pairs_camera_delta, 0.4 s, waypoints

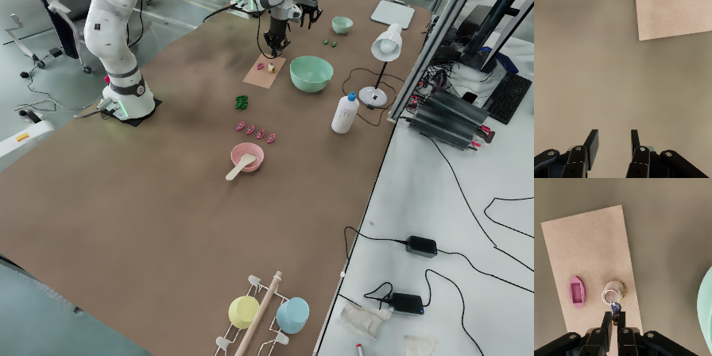R 36 -585 1355, -10 57 82, 87 44 -20, 11. L 197 -776 1464, -7 57 82, -90 -39 20, 37. Camera 883, 6 -57 -82

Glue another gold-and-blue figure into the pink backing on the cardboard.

R: position x=-7 y=+10 z=+21 rotation rx=+0.3 ry=+0.3 rz=-3.3 grip=-11 | L: position x=+0 y=+0 z=+0 rotation rx=+0.1 ry=+0.1 rz=+0.0 grip=-1
